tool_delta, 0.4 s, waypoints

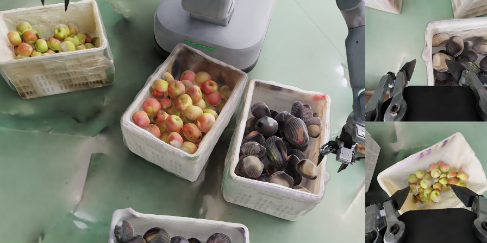R -521 1092 1197, -16 92 -35, -97 -9 22, 101. L 583 1168 492, -13 94 -31, -94 -2 34, 74. Camera 1496, 3 86 50, 100 -4 0

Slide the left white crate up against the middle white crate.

R500500500500500500501 L531495547500502501498
